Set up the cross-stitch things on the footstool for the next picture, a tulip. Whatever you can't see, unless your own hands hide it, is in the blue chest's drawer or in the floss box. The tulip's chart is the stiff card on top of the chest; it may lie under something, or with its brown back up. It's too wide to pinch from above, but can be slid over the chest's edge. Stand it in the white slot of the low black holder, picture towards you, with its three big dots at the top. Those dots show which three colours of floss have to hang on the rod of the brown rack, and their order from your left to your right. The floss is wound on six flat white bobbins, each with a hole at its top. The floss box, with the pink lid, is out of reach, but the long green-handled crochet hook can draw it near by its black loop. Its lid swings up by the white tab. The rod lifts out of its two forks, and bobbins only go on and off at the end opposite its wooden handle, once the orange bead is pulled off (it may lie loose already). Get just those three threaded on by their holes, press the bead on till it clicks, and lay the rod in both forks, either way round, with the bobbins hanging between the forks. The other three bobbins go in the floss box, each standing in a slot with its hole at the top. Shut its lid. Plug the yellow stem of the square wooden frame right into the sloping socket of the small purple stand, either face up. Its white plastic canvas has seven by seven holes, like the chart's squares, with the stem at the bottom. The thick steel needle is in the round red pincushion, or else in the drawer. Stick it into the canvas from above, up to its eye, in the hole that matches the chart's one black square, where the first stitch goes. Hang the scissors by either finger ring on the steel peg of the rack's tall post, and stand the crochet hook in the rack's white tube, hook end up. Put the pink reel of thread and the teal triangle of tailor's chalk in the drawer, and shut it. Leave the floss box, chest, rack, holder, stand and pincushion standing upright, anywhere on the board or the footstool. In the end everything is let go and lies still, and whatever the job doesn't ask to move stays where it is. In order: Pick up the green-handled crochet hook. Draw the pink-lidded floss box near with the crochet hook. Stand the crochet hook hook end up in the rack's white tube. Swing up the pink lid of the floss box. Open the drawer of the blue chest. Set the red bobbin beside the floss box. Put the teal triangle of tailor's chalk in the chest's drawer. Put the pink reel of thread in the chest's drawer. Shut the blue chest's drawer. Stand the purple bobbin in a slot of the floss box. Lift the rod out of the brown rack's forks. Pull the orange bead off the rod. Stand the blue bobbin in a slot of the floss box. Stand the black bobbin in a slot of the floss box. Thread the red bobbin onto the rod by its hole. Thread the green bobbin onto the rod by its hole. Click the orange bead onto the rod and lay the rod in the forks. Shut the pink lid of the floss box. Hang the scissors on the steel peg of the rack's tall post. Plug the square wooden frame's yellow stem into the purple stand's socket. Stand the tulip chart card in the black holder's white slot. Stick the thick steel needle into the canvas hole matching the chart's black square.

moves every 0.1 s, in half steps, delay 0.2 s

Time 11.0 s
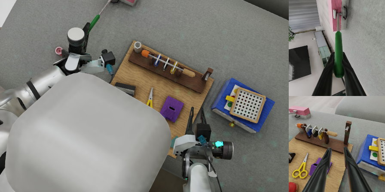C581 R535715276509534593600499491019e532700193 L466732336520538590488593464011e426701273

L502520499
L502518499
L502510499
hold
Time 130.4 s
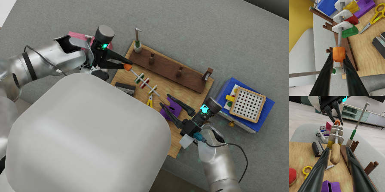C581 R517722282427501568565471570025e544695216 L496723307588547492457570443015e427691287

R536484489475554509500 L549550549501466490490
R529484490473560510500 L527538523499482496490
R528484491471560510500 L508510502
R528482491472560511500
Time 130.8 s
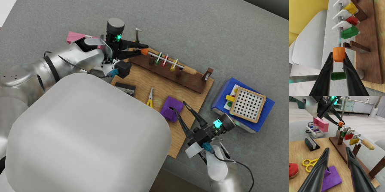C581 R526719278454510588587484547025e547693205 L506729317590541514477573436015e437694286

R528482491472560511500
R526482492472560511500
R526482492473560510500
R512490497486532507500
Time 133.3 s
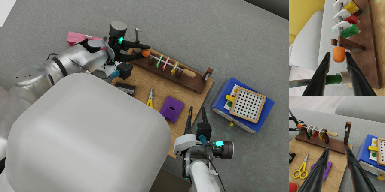C581 R535714276509535593600499490025e545693196 L506734317591541511474573437025e442695286

hold
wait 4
R469518511473502503500 L479490497
R437534520445506507500 L459480496
R423540529442506510500 L443480494486480507509
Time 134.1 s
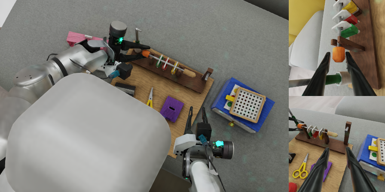C581 R532717277510544589599499489025e543695200 L505733316591540510475574437025e439695285

R423552529442504510500e444540589 L440478489471460510509
R425568528442504510500e425538583 L441484486464452511500
R425578525443506511500 L446488487463448512500
R457544514468502506500 L451490494463448512500
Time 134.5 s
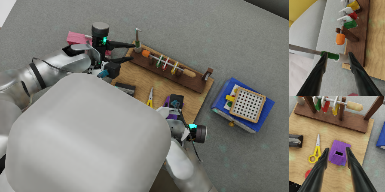C581 R517730282509580559599500485025e536701215 L493728315584548525489560421033e425695281

R488506508 L455494501464450511500
R531464492527498497500e503510453 L459498507463448510500
R560424482553496494500e518508411 L461498509462448511500
R574428471559498492500 L463498510462448511500
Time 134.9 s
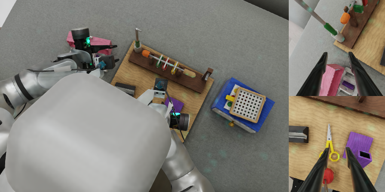C581 R513731284507583555599501485025e531702218 L483727315566564539520535409033e419697276

R575438472561496491500 L464500511463448510500
R574452471558494490500 L466500513463448510500
R574462471560494489500 L467500515463448510500
R543484481532498494500 L468500516463448510500
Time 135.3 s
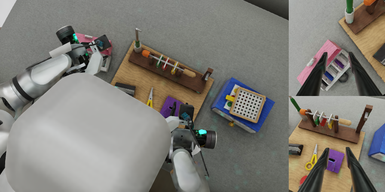C581 R527718279509553584599501489025e535701203 L476727317546579540550515415033e420698275

R511502491 L469502518463448510500
L474506526463448510500
L478512531464448511500
L481514536464448511500
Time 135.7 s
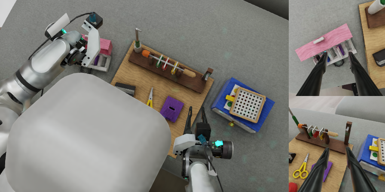C581 R534714276509535593600500491025e538698194 L468728322522594527582497443033e427697279

L482516543463448510500e540466553
L493508526479470504500e520474535
L495498510498494504500
hold
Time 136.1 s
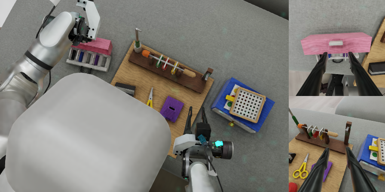C581 R534714276509535593600499490025e538698194 L465731328510599510596493473033e433694286

hold
hold
L500514500
L500526500498500501500
L502524499
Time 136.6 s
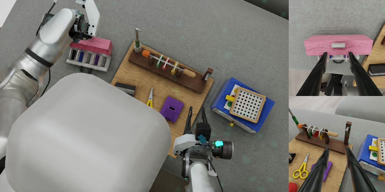C581 R534714276509535593600499490025e538697194 L465732329509599510597494475033e434693287

L503518501
L503512501
L502508499e496492508
L500504500500500500466e493492507
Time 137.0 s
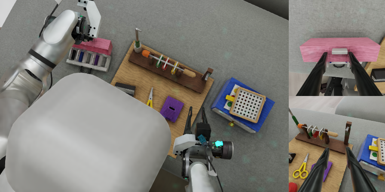C581 R534714276509535593600499490025e538697194 L465736329508599509597494475033e435693287

L495500503501500502466
L498500501500500500479
L498500501500500500479
L498500501500500500479
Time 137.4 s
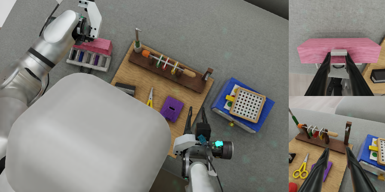C581 R534714276509535593600499490025e538697194 L465737329509599509596494474021e434693286

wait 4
L498496494518498495490
L497494485537498490490
L492498477541498490490
L491500475541496490490
L491500475541496490490
L494502476541498490490
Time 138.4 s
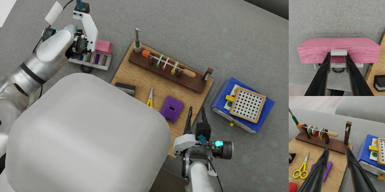C581 R534714276509535593600499490025e538697194 L464735326516591539597494475021e426698277

L494504476540498488490e495530420
L494506476538498489490e506528415
L494510473538496489490
L495510474540496488490
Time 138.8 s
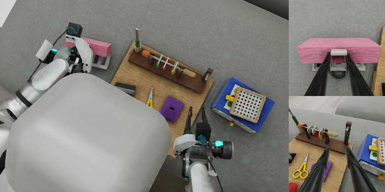C581 R534714276509535593600499490025e538697194 L463735322521574564596495474021e422702265

L494512476540496488490
L494514476538498489490
L495514477538498489490
L494516480540496488490e530506469
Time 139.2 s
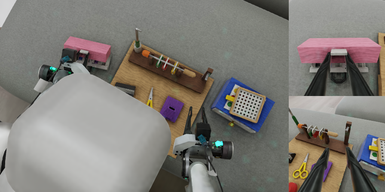C581 R534714276509535593600499490025e538697194 L462736317526544586596495474022e424705251

L497512488520498494514e522504483
L499506496502498499512
L500500500500498500509
hold
